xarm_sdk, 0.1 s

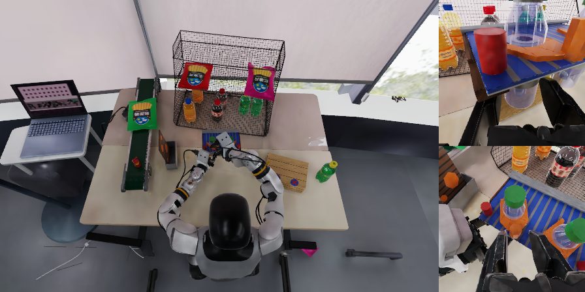R 411 22 177, 63 42 -66, 57 -82 1, 24. L 445 56 103, 91 -40 -11, -40 -92 1, 40. Camera -146 44 1126, 51 -2 -86, -1 -100 2
right.set_servo_cartesian([410.5, 22.0, 177.5, 179.2, -49.0, 35.1])
right.set_gripper_position(247)
left.set_servo_cartesian([444.7, 56.2, 102.7, 175.4, -83.6, -18.9])
left.set_gripper_position(415)

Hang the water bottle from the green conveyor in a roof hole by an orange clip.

right.set_servo_cartesian([405.8, 19.1, 184.2, 179.6, -48.9, 35.2])
right.set_gripper_position(251)
left.set_servo_cartesian([443.9, 56.3, 100.0, 178.0, -83.6, -22.0])
left.set_gripper_position(0)
